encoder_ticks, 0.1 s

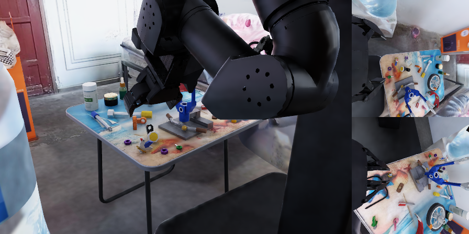R joints 21 -51 26 -127 -6 45 31, 261 -181 71, 21 45 -87, 91 -42 0, 29. L joints 41 11 4 -156 12 83 0, 247 224 151, 54 -9 -84, -17 -99 -1, 105. Camera -349 657 461, 69 -61 -40, -66 -75 0
2283,1465,2340,608,1984,2565,2401,29,2519,2175,2092,272,2180,2988,2050,105

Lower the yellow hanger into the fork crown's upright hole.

2306,1485,2320,591,1971,2596,2368,28,2519,2175,2092,272,2180,2988,2050,105
